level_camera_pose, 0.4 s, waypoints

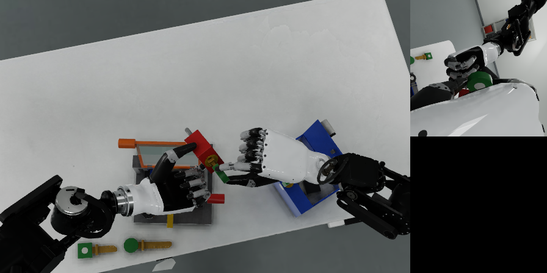R 31 877 161, -92 29 -25, -35 -90 24, 34, tips -19 114 202, -19 172 220, -32 110 174, -53 115 167, -72 125 156. L -8 912 208, 60 -24 76, 48 87 -11, 60, tips 29 102 189, 31 195 198, 39 126 148, 60 131 142, 81 134 135. Camera 1276, 0 97 25, 100 0 0
R508719290408529475465410524034t500500500i500500500m500500500r500500500l500500500 L498728302560476576548587489060t500500500i500500500m500500500r500500500l500500500

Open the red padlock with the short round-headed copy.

R507720291408529476465410525000 L498728302560476576548587489014
